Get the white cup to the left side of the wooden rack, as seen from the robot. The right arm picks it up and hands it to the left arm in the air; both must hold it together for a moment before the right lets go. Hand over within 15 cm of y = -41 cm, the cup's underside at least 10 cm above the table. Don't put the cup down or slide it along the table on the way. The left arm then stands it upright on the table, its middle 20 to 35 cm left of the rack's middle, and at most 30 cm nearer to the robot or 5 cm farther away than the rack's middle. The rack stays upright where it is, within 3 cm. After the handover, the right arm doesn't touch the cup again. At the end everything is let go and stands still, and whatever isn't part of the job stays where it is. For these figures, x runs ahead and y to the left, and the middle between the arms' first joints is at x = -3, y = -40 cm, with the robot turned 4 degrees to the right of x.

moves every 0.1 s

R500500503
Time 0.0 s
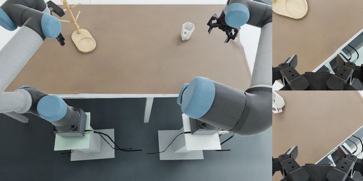C565 R605683410501600501574500433085 L403683407502600500574499432085

R499499511499501502500
R499498524498502504500
R498499539496503507500
R496501556494505510500
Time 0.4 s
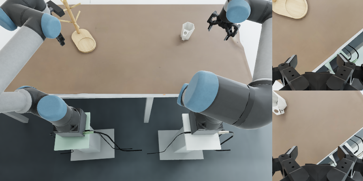C565 R605683415498600499573501432085 L403683407502600500574499432085

R495506572492506513500
R493513586490507515500
R490522597488509517500
R487533606486510518500
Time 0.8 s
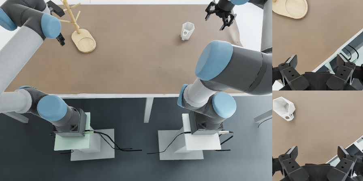C565 R604684431488599494570504428085 L403683407502600500574499432085

R484545611485511518500
R481557612484511517500
R478567609483511517500
R482555581487508512500
